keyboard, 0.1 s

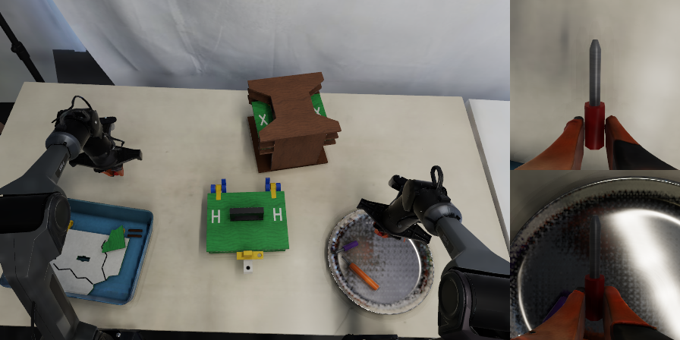R 323 807 263, 1 100 4, 85 2 -53, 12. L -339 813 417, 0 100 2, 99 0 13, 12. Camera 878, 2 89 46, 100 -2 0

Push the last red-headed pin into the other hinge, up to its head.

R> a4 r1 w5 q4 x12 L> d7 r1 s1 e4 x12
